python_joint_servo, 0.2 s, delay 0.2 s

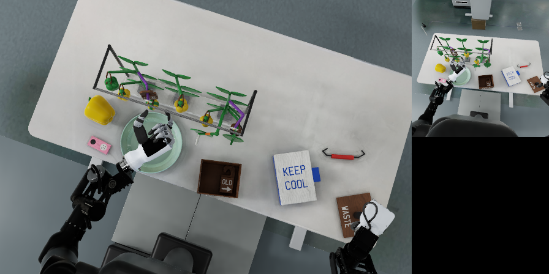R joints 66 -59 -21 79 -71 -7 -31, 402 -480 57, 7 16 -98, 90 -43 0, 70, tips -27 103 191, -29 191 205, -38 125 157, -59 130 148, -79 136 140. L joints 0 4 -80 -85 -61 9 32, 461 209 234, 88 28 38, 38 -90 -21, 48, tips 9 108 197, 10 188 202, 23 127 151, 45 133 146, 66 138 140. Camera 279 -9 1560, 12 5 -99, 35 -94 0
right.servo_j([1.151, -1.032, -0.363, 1.384, -1.247, -0.120, -0.534])
right.gripper.move(0.070)
right.move_thumb(-0.027, 0.103, 0.191)
right.move_index(-0.029, 0.191, 0.205)
right.move_middle(-0.038, 0.125, 0.157)
right.move_ring(-0.059, 0.130, 0.148)
right.move_little(-0.079, 0.136, 0.140)
left.servo_j([0.005, 0.062, -1.394, -1.475, -1.072, 0.165, 0.551])
left.gripper.move(0.048)
left.move_thumb(0.009, 0.108, 0.197)
left.move_index(0.010, 0.188, 0.202)
left.move_middle(0.023, 0.127, 0.151)
left.move_ring(0.045, 0.133, 0.146)
left.move_little(0.066, 0.138, 0.140)

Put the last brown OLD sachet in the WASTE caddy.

right.gripper.move(0.075)
right.move_thumb(-0.027, 0.104, 0.191)
right.move_index(-0.029, 0.190, 0.205)
left.servo_j([-0.003, -0.008, -1.420, -1.416, -1.260, 0.155, 0.565])
left.gripper.move(0.054)
left.move_thumb(0.009, 0.109, 0.197)
